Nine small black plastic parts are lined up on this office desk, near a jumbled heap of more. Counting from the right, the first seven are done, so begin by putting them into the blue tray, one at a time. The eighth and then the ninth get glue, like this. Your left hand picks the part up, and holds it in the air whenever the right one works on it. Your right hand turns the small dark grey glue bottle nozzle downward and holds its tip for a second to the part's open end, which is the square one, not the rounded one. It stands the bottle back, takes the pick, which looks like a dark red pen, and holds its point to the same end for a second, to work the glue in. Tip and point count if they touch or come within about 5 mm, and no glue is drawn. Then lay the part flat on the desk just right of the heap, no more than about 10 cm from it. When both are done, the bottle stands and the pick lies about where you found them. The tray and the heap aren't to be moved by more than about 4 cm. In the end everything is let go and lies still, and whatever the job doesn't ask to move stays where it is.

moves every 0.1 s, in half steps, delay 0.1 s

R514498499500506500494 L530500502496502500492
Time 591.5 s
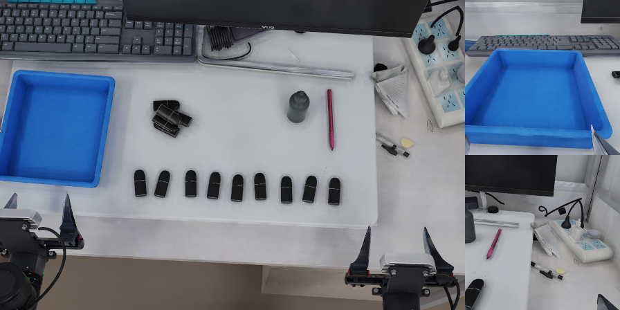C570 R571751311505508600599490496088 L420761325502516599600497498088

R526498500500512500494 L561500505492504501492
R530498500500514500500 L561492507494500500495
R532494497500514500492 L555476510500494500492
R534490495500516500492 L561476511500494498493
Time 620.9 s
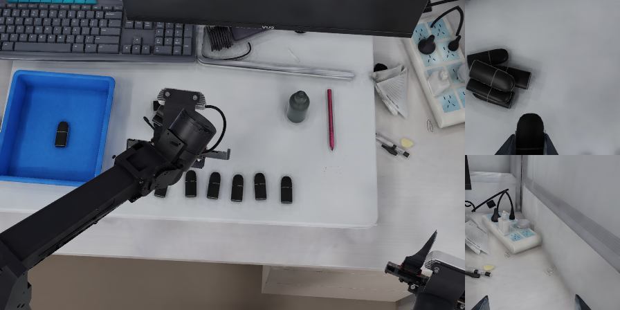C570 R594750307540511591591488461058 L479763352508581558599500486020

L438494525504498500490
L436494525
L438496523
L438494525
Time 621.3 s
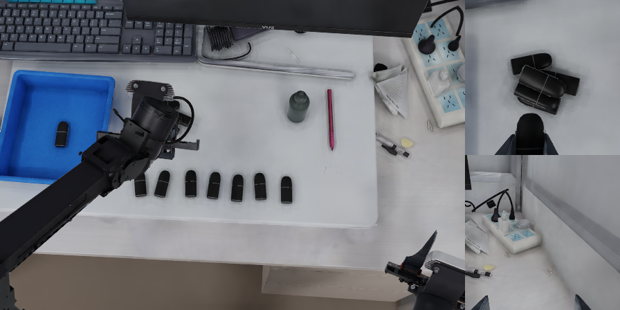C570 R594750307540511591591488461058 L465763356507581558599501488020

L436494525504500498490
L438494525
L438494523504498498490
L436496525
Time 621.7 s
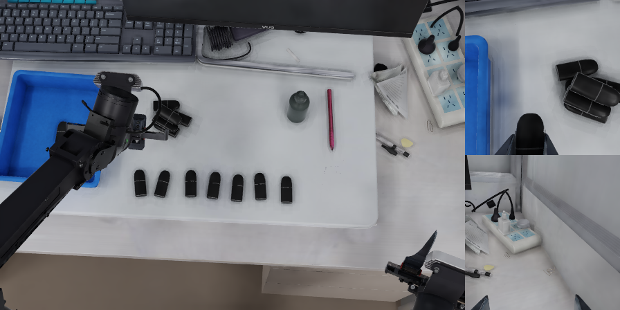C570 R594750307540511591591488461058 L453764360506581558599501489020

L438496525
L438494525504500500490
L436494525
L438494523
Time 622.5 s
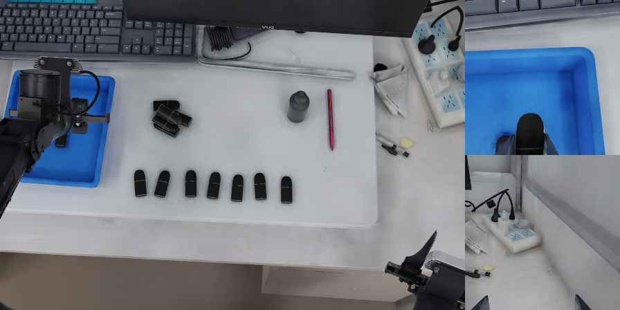C570 R594750307540511591591488461058 L426765367504581558600500492020

L479534532
L488540527
L490532523
L492518519
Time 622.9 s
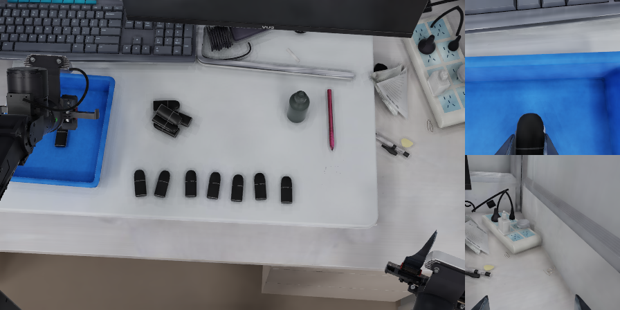C570 R594750307540511591591488461058 L422771371504581558600500492020

L497514516506500500506
L501514514
L499516512
L499514512
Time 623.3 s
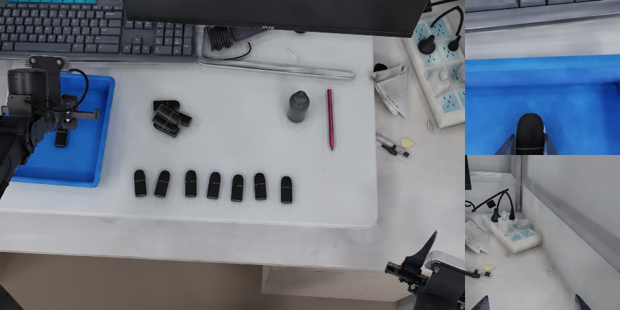C570 R594750307540511591591488461058 L421775373504581559600500492020

L501512512
L501512512
L501512510
L501506508
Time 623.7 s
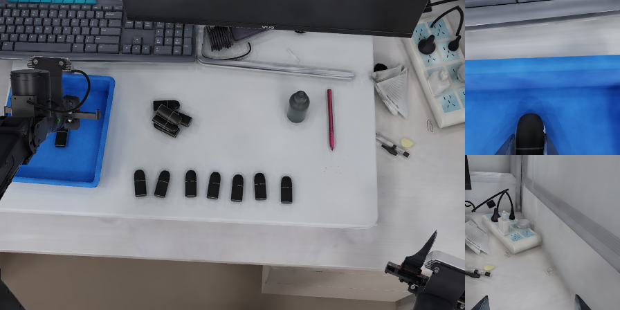C570 R594750307540511591591488461058 L421778374504580559600500492020

L500502506502500498514
L500498506502500498509
L500498506502500498505
L500496506
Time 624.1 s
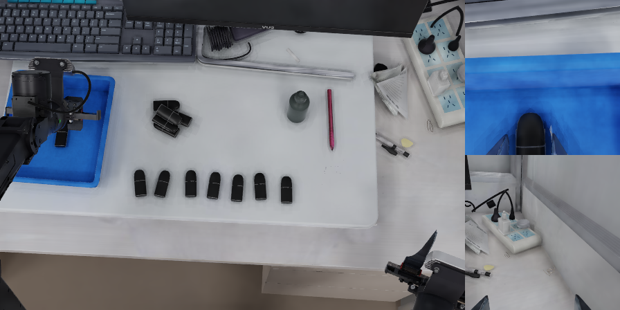C570 R594750307540511591591488461058 L421779374504581559600500492030

L500496506
L500496506
L500496506
L500496506
L500496506
L500496506
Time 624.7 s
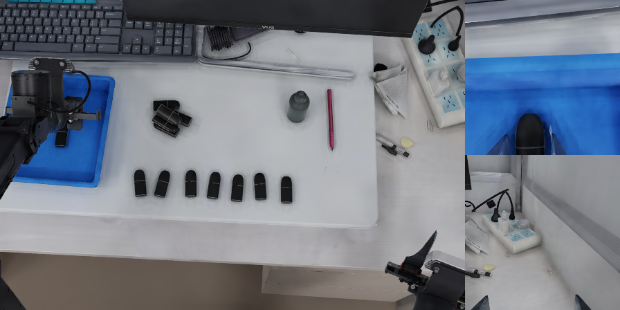C570 R594750307540511591591488461058 L421779374505580559600500492029

hold
hold
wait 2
L505456482
L507412463
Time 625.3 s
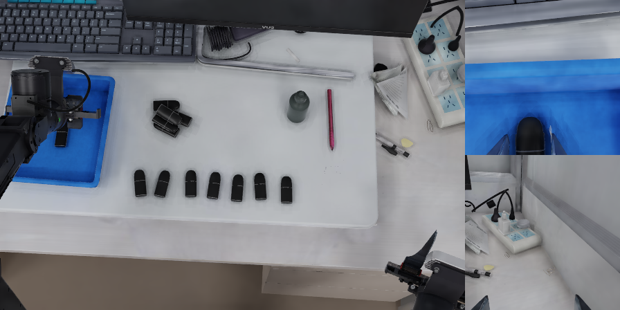C570 R594750307540511591591488461058 L421778374505580559600500492029

L538394453
L568410450496498500500
L580458451490498501500
L571484456492494501500
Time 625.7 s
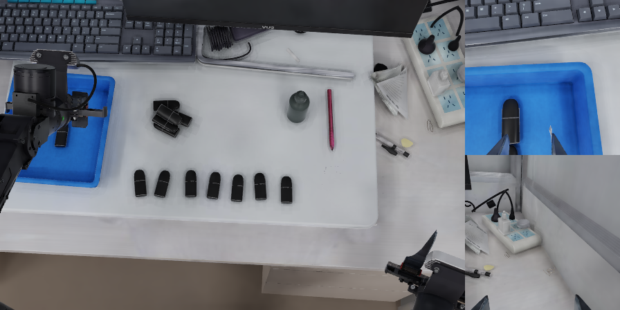C570 R594750307540511591591488461058 L430760368507579561600499490029

L553496466494494502500
L556500467496494502500
L558504467496494502500
L554504469496494500500
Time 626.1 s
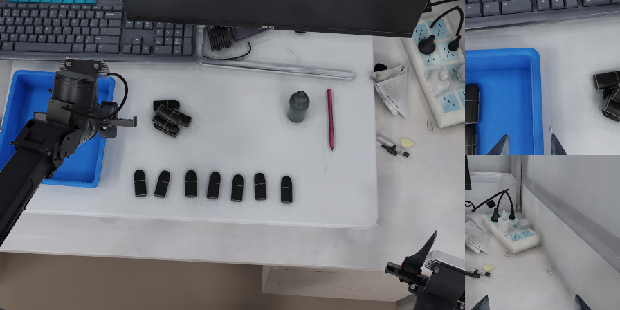C570 R594750307540511591591488461058 L443759362506581558600499491029

L552506470496494500500
L556506469496494502500
L556506471496496502500
L554508471496494502500
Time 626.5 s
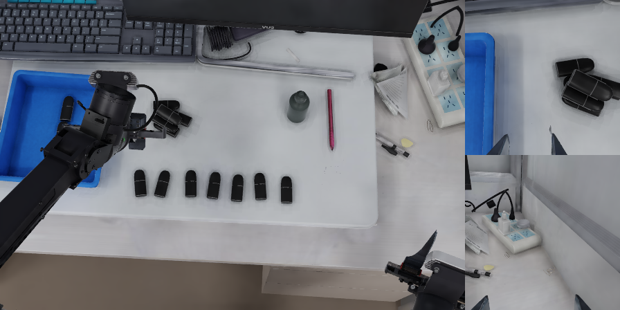C570 R594750307540511591591488461058 L455760357506582557600498492029

L556508471496494502500
L552506474496494502500
L554506473498494502500
L556506471498494504500
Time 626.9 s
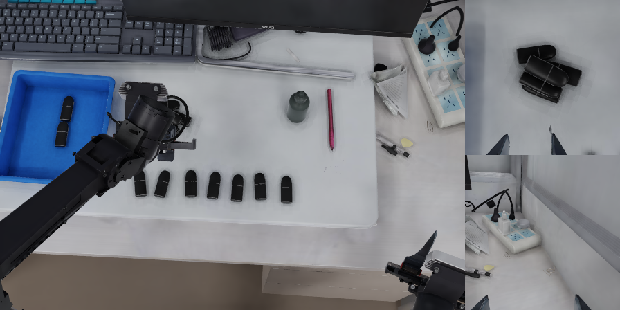C570 R594750307540511591591488461058 L467761352506583555600498492029

L552508472498496504500
L552506472496494504500
L554506473498494504500
L552506474498494504500
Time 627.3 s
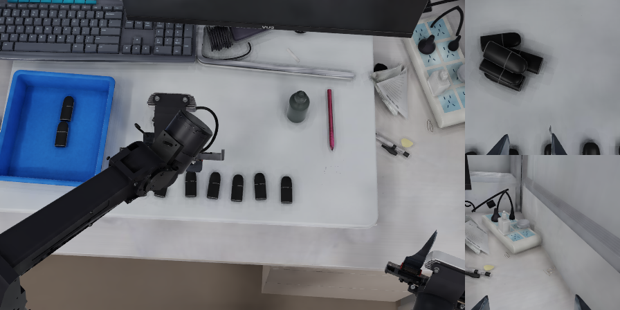C570 R594750307540511591591488461058 L479762347505584554600498493029

L550508474498494504500
L554506473498494504500
L550506474498496504500
L550506472498496504500
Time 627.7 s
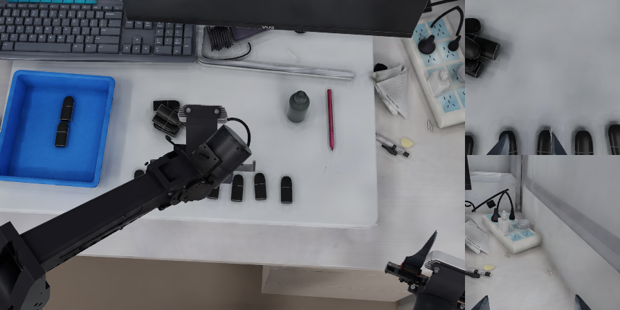C570 R594750307540511591591488461058 L492763342505585553600498494029

L552506474498494504500
L548506474498494504500
L548506472498494504500
L552504474498494506500
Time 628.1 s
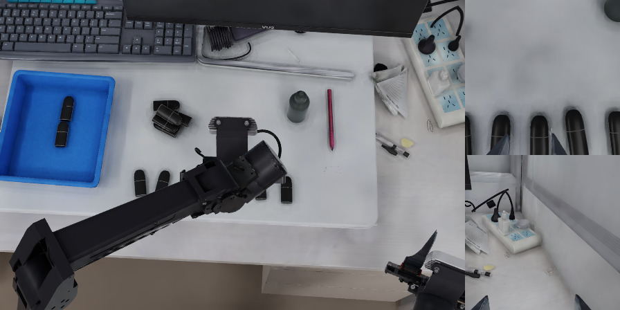C570 R594750307540511591591488461058 L504764337505586551600497495029

L550504474500496506500
L546506472498496506500
L542504476500496506500
L538504479500496506500
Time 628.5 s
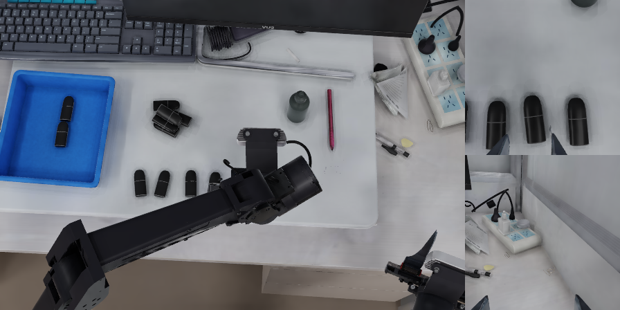C570 R594750307540511591591488461058 L516765332505587550600497496029

L525504484500498506500
L515506489500496506500
L511506493500496506500
L511506491502498506500
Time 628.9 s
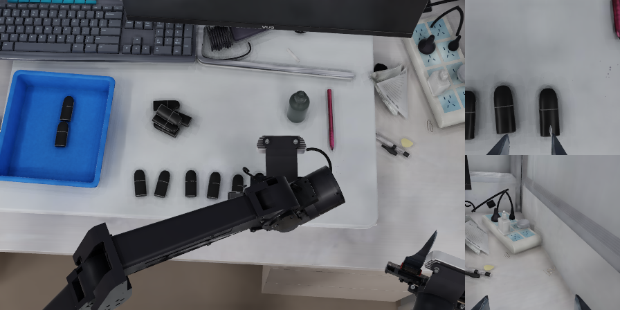C570 R594750307540511591591488461058 L523766330504587549600497497029

L507506491
L506504496
L504502498
L502502498
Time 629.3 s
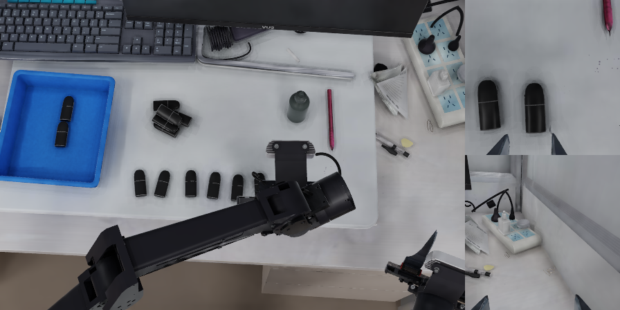C570 R594750307540511591591488461058 L526768328504587549600497497029

L496504498
L492508501
L490506503
L492504503
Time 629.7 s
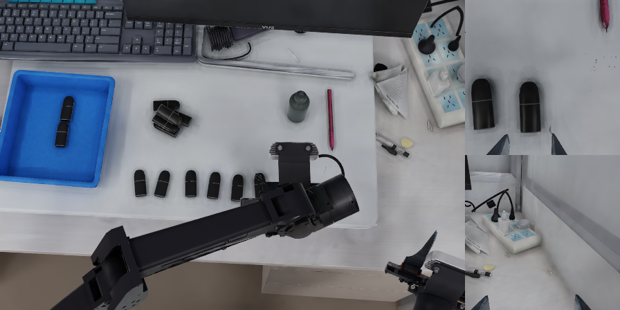C570 R594750307540511591591488461058 L527769328504587548600497497029

L492502503
L490502503
L490500503
L490500503
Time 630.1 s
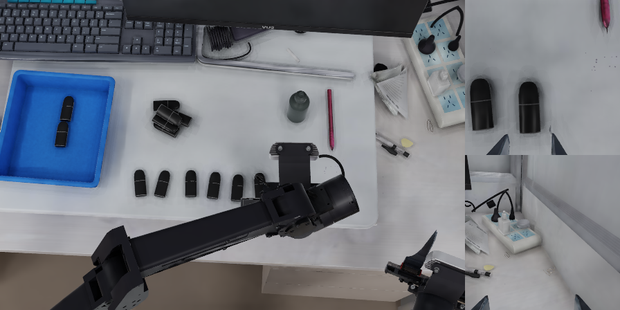C570 R594750307540511591591488461058 L528769328504587548600497497029

L490500503
L490500503
L490500503
L492500501
L494498500
L496498498
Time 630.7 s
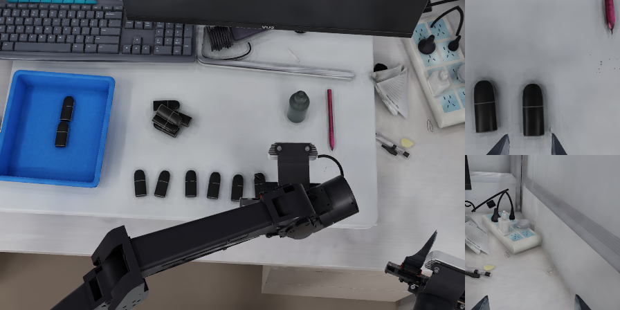C570 R594750307540511591591488461058 L527769328502587550600499498029

hold
hold
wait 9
L501520512498498500506
L504540522498498500506
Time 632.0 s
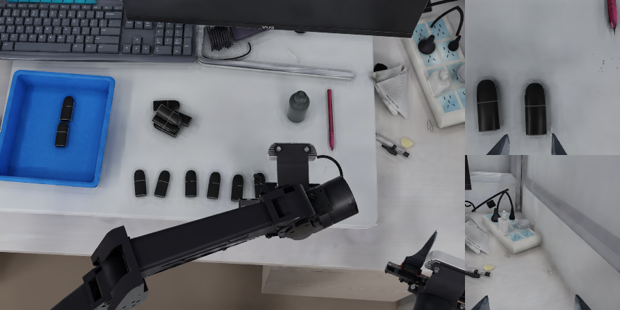C570 R594750307540511591591488461058 L526769328501587550600500498030

L505556532498498500507
L505566534
L506550522
L509536509
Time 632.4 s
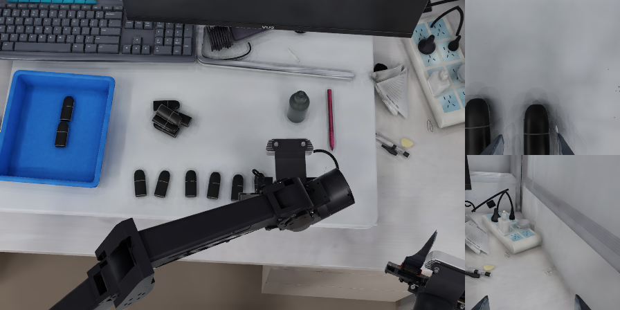C570 R594750307540511591591488461058 L526777333500587550600500500038

L508518501
L506512500
L504510498
L504510500
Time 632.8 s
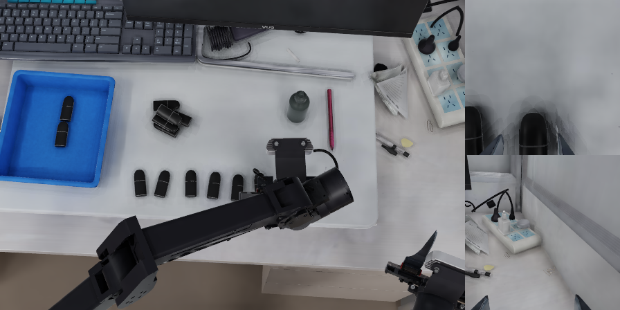C570 R594750307540511591591488461058 L526779334500586550600500500038

L504510500
L504510498
L504510498
L504510498496502500472
L504510498496502500472
L504510498496502500482
L504512498
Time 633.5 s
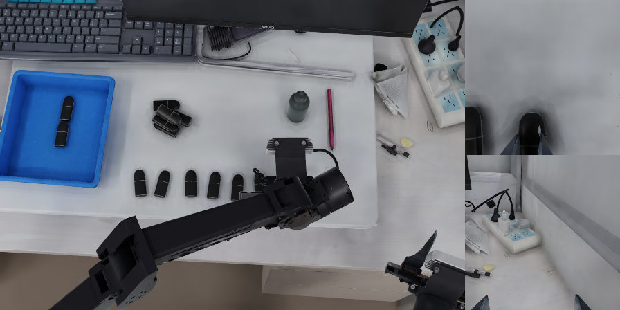C570 R594750307540511591591488461058 L526779334500586550600500500012

L502512498
L502512498
L502512498
L502512498
L470476500
L438438503
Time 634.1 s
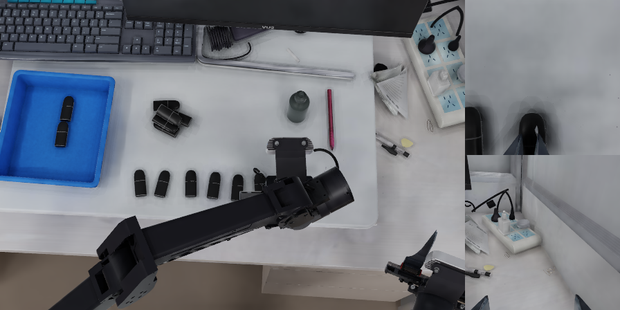C570 R594750307540511591591488461058 L526778334500587550600500500009

L452446504
L482472505
L502508496
L504512496496504502500
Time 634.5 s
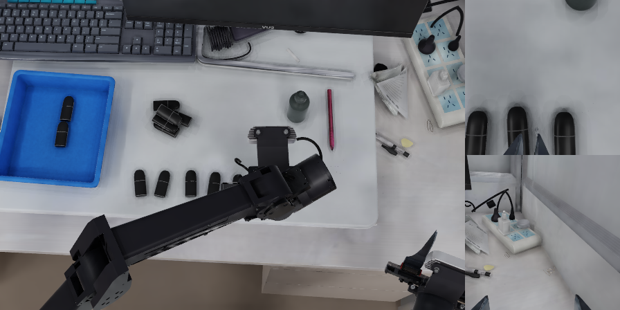C570 R594750307540511591591488461058 L519769335501587550600499500009

L504512496
L504512498
L504512498
L504512498
L504512498
L504512498
L504512496
L504512498
L504510498
L504510498
L504510498
L517508487496502500524
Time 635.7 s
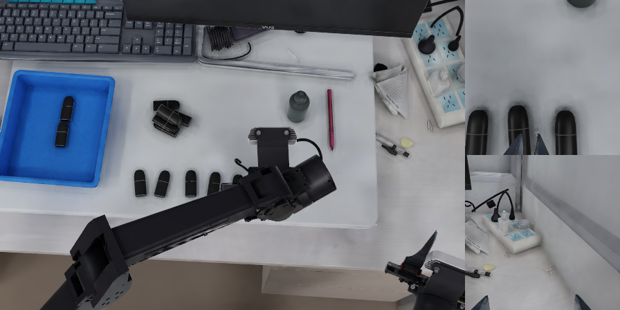C570 R594750307540511591591488461058 L518769335500587550600500500009

L526504478496502500524
L530504473498502500514
L522504478
L515504487
